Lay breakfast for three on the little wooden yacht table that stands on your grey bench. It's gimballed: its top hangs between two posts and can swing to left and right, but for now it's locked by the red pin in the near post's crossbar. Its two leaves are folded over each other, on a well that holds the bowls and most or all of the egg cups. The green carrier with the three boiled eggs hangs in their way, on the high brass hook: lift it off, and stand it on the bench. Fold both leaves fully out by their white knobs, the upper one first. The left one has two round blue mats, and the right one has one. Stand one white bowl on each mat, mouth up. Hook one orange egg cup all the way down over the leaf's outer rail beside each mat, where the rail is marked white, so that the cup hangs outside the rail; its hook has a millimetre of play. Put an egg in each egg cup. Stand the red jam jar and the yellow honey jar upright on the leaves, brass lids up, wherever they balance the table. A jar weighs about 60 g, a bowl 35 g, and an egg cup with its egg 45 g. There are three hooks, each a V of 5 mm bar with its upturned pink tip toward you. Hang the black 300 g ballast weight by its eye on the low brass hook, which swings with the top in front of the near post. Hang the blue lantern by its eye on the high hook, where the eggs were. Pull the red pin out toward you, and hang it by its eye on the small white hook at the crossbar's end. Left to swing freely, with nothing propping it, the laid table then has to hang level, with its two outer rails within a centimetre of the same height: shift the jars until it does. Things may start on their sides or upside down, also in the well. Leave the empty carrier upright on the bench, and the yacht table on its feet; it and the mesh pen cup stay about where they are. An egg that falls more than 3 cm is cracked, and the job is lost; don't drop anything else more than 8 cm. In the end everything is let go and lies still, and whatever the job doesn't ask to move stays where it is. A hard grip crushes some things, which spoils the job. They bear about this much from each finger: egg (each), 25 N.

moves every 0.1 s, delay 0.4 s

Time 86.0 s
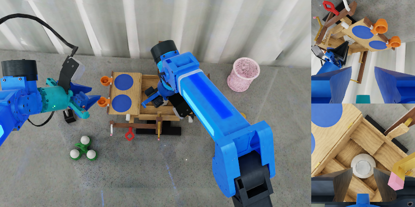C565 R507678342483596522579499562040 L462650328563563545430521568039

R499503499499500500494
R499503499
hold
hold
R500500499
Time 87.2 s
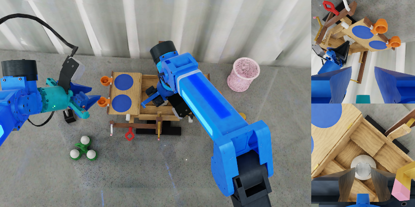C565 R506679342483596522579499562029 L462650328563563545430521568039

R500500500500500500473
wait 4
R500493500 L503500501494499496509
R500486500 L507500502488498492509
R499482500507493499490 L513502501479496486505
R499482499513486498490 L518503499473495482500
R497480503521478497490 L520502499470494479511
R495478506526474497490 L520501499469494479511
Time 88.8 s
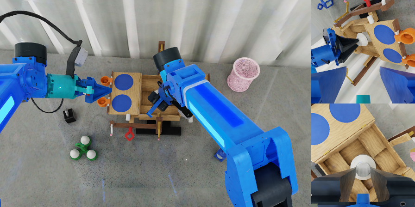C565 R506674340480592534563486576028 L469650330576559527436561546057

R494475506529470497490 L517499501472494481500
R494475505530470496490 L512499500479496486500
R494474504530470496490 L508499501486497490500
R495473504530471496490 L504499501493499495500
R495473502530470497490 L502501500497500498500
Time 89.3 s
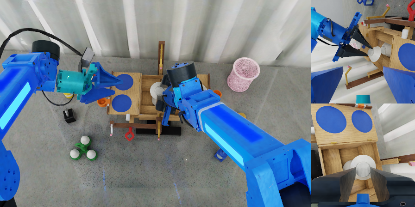C565 R505667340462574556521448583028 L478650331591541511459591500069

R495474501531471496490 L501501499
R494476500532471496490 L501501498
R493479499533473495490 L501502499
R493483497534474494490 L501502499
R492485496535477494490 L501501499
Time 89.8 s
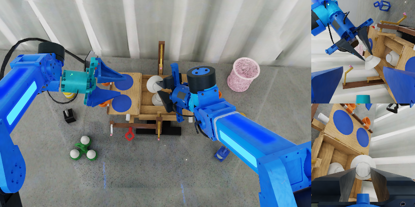C565 R504661340439554558485420558028 L481649332594533509469594484069

R491486495536478494490
R491487494538481494490
R491488494540482494490
R490490494540484495490
R490490493541485495490
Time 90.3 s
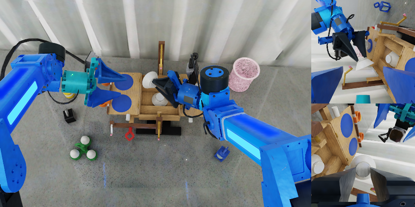C565 R501655339421535550464407508028 L481650332594533508469594483069

R490491493541486495490
R489490492541486495490
R489491491541486495490
R489490491541487495490
R490491491541488496490
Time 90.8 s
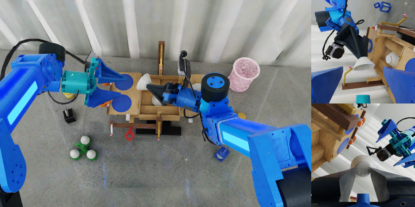C565 R498655336411518542461422451028 L481650332594532508469594483069

R490492491540489496490
R493493493532492497490
R495493495524494498490
R497494497514497500490
R498495497507498500490
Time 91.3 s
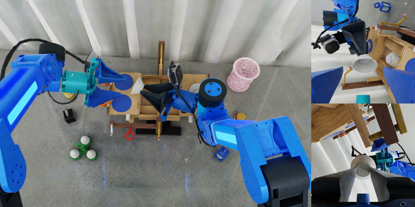C565 R493654333405505530470464411028 L481650332594532508469594483069

R499495498504499500490
R500496498503499500490
R500495498503499500490
R499495498503499500490
R500495499
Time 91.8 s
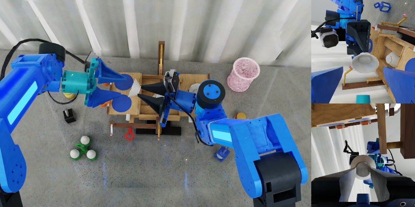C565 R492654332403501525475487404028 L481650332594532508469594483069

R500496500
R500497500
hold
hold
hold
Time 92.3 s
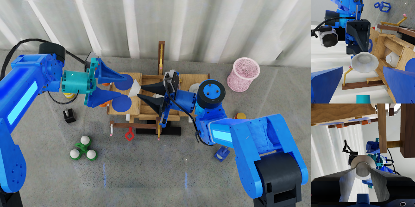C565 R491653331403501524476488404028 L481650332594532508469594483069

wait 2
L507503501499500499500
L513506501
L517508501498501498500
L516506501
L508504501
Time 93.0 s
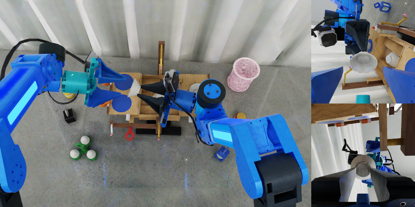C565 R491653331403500524476489404028 L481650332594532508469594483069

L503502501
hold
hold
L499501500499499500460
L499502500499499500460
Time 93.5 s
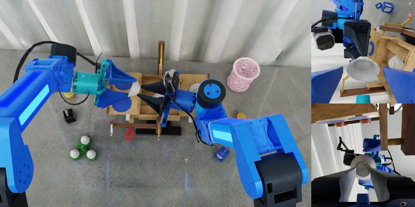C565 R491653331403500524476489404028 L487652332595531506471594483069

L499501500500499501460
L499500500500499501460
L499501500500500501460
L499501500499500501460
hold
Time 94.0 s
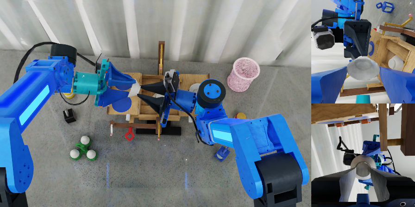C565 R491653331403500524476489403028 L487652332595530507471594482055

hold
hold
hold
R500501500500500500514
R500501500500500500512
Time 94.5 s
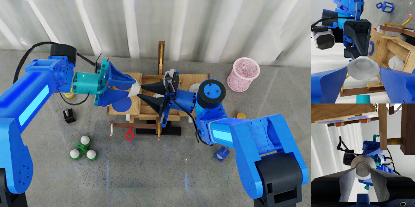C565 R491653331403500524476489403028 L487652332595531507471594482055

R500500500500500500510
L501497501
L502496500
L502497500
L502497500
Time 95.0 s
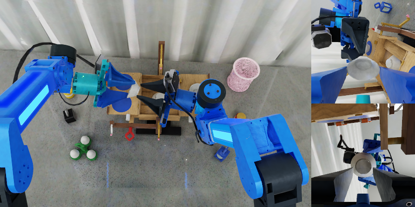C565 R491652331403500524476490403038 L487653332594532507469593481055

L501498500
hold
hold
hold
hold
R509497499495502501500 L494498500501500501490
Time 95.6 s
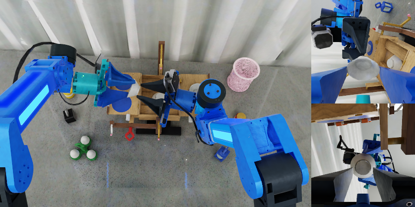C565 R491652331403500524476490403038 L487652332595531507470594481055

R519493497491504502500 L487497500502500502490
R519493502480508504500 L486504505507504511490
R513497506472511506500 L489512511512507521490
R509501507465513507500 L492520512515509528490
R509503507464513507500 L494521512516511530490
R509502509464513507500 L493522513517511531490
R510503509464513507500 L491522514517511531490
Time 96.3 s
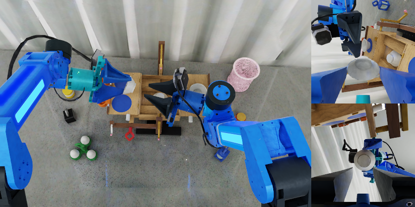C565 R497651331405502530471474408038 L483651334592537507463592488055

R510503508464514507500 L491521516517510531490
R510503508464514506500 L490521516517510531490
R510504508464514506500 L489520517517510531490
R510504508464514507500 L489519519518510531490
R511503508464514507500 L488517520517510530490
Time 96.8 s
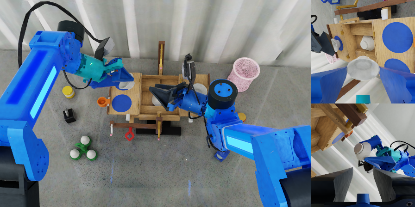C565 R501651334411512544461431439038 L482658341572569508431570517055

R511503508465514507500 L488516520517509529490
R510503507466513506500 L490516514512506521490
R509503506467512506500 L492516509508503514490
R507502504476509504500 L493511506504501507490
R505502502484507503500 L494507505503500504490
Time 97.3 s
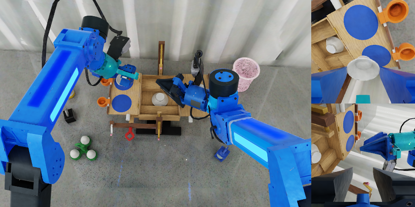C565 R506653337420532551463407501038 L478667349533592522414520546055

R503501501492504501500 L496504503
R501499502497502500500 L496503501
R501498502 L496501502
R501498502 L497501502
R500498502 L497501501
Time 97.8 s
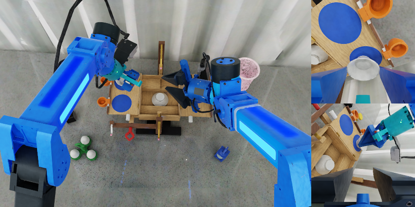C565 R509654339425546547472413541038 L477672352521593529415503552055

R500498502 L496500501
R500497502 L497500501
R500497502 L498500501
R500498501
hold
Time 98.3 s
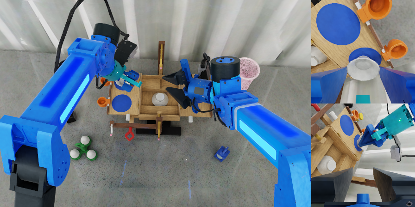C565 R509654339425547546473414543038 L477673352520593530415502552055

hold
hold
hold
hold
hold
hold
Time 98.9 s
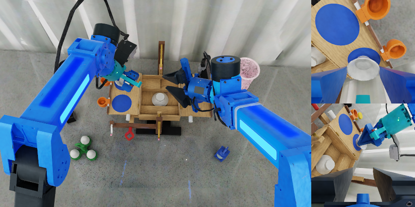C565 R509654340425547547473414543038 L476673352519593530414501552055

hold
hold
L501501499499500499516
L500501499499500499516
L501500500500500499514
L500500500
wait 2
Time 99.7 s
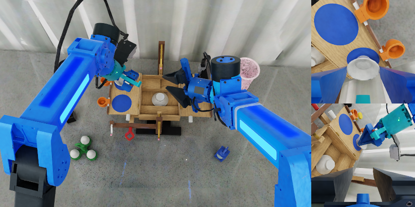C565 R509654340425547547473414543038 L476673352519593530414501552062

hold
hold
hold
hold
hold
hold
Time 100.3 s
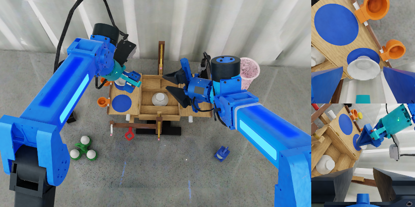C565 R509654340425547547473414543038 L476673352520593530414502552070

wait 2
R499503501493505501500 L499492497
R498506502486510502500 L497485495
R497511501478516503500 L497475495
R496515501472521503500 L497471495
R497519501470525503500 L499476496
R498521500470527503500 L500481498
R500523500470528502500 L500492498
R500522500471530501500 L500498498
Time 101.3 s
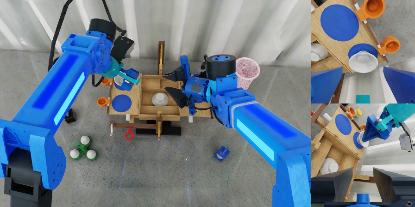C565 R508655340431553548482422560038 L475666351520593531414502551070

R500523499473531500500 L500501499
R501524497474532499500
R502525497475533498500
R503524497475533498500 L500502500
R503525495475533498500
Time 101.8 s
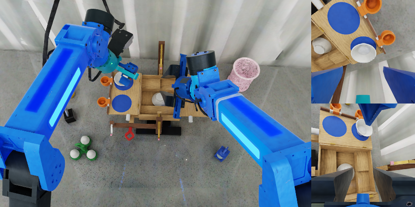C565 R507662342449571548516453587038 L475660351520593531414502551070

R504525494474533497500
R503525492475532497500
R504524490475531497500
R504520490480524498500
R505516489485516498500
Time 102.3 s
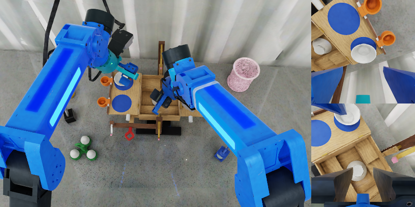C565 R506668343470586542554479582038 L475660351520593530414502551070

R504511490491508498500
R503509491494504498500
R502507493496502498500
R501507494496501499500
R501507494497501499500
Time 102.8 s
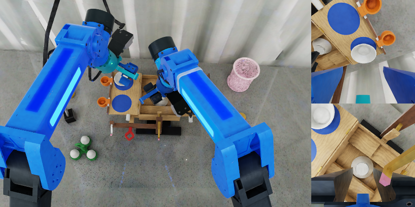C565 R506675344485596525582498557038 L475660351520593530414502552070

R501507493496500499500
R501505495
R500502497
hold
hold
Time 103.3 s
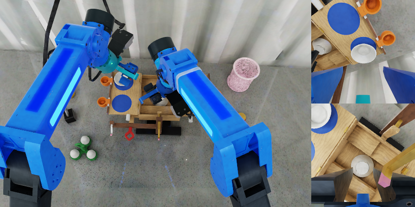C565 R507676343487596523584499554038 L475660351520593530414502552070

hold
R499505500
R499510502
R498511503
R498508504
R498502503
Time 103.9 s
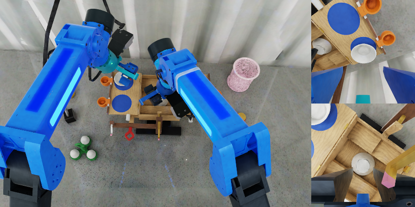C565 R507677342488597521584499555038 L475660351520593530414502552070

R499499503
R499499502
R499499502
R499499502501500500491
R499499502501500500491
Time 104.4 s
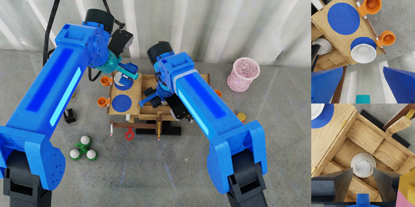C565 R507681342488597520584499555038 L475660351520593530414502552070

R499499501501500500494
hold
hold
hold
R500501500
R500501500
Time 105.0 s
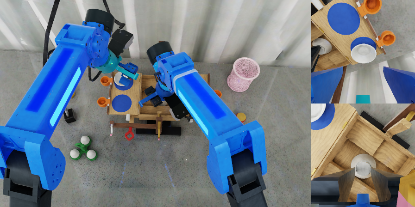C565 R507681342488597520584499555030 L475660351520593530414502552070

hold
hold
R500500500500501500471
R500500500500501500471
R500500500500500500473
R500500500500500500473
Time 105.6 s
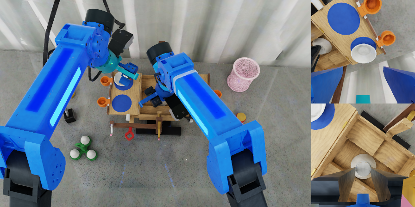C565 R506681342488597520584499555030 L475660351520593530414502552070

R500500500500500500473
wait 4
R500493500 L502498496496498494500
R500486500 L503497492492495487500
R499481498507493498490 L504495485486492478500
R499480495513487497490 L504494482483490473500
R497479497521480495490 L505492480481489470500
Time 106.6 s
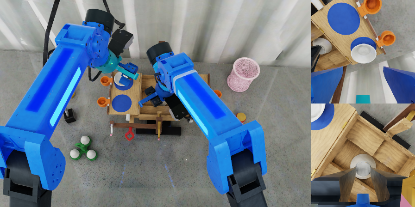C565 R506681342488597521584499554028 L475660351520593530414502552070

R494480497525476494490 L507491480481489469500
R493479501529473493490 L509491479481489468500
R492476502530473494490 L509490479481489469500
R495475503530473494490 L508486482482489469500
R494476501530473493490 L508485483482489468500
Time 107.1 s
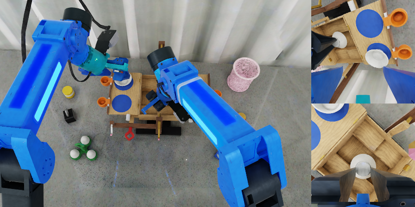C565 R507675338488594533574487566028 L476657345551585515417544534070

R493476499530473493490 L506486484483489470500
R492476498530473493490 L506486485484490471500
R492475498530473493490 L505488490489493479500
R492473498530473493490 L504490494493495485500
R493471498531473494490 L502493497497497493500
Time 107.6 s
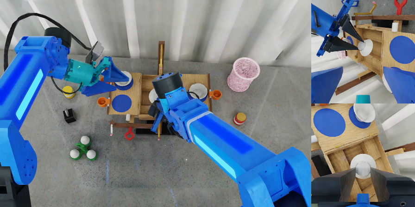C565 R504668335476576561539450577028 L479654335584554506445584500070

R493470497531472494490 L501495499499499497500
R493470496532472494490 L500497499
R492470495532472493490 L500498499
R493471494532473493490 L500498499
R493473492531473493490 L501498499
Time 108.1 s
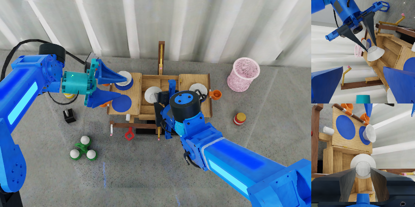C565 R502662331454553572502420560028 L481650332594533508469594483070

R494477492532474493490
R493479492532474493490
R493482494534476492490
R493484496536478492490
R492488499538480493490
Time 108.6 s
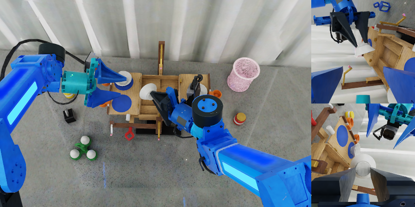C565 R500653328429529564477404518028 L481650332594533508469594483070

R492490501538482493490
R492494503540485494490
R492497505541488495490
R492500506541490495490
R492499506541490495490
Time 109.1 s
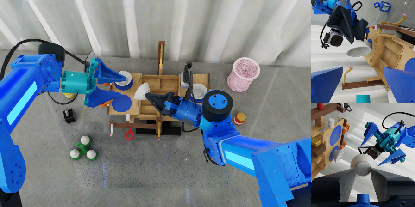C565 R497650326412513545469412464028 L481650332594532508469594483070

R493500506540491496490
R494502506538491496490
R496501504529493497490
R497499502521495498490
R499498501512498499490
